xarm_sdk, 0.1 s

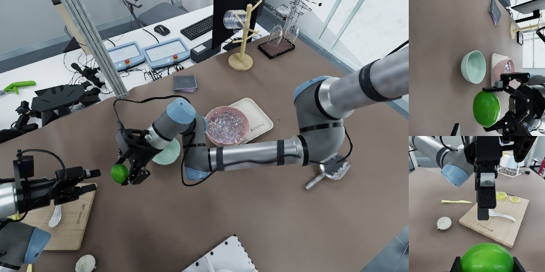R 462 111 197, 1 82 -57, 100 -1 0, 72. L 463 170 235, -1 -82 -57, 0 -57 82, 78. Camera 153 -21 799, 42 -26 -87, -52 -85 0
right.set_servo_cartesian([461.6, 111.0, 197.2, -179.8, -55.0, 89.0])
right.set_gripper_position(695)
left.set_servo_cartesian([462.5, 170.2, 235.5, 125.0, 0.3, -0.5])
left.set_gripper_position(755)

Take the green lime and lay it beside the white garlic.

right.set_servo_cartesian([462.2, 111.0, 196.4, -179.8, -54.9, 89.0])
right.set_gripper_position(312)
left.set_servo_cartesian([462.8, 144.4, 219.8, 125.1, 0.4, -0.4])
left.set_gripper_position(759)
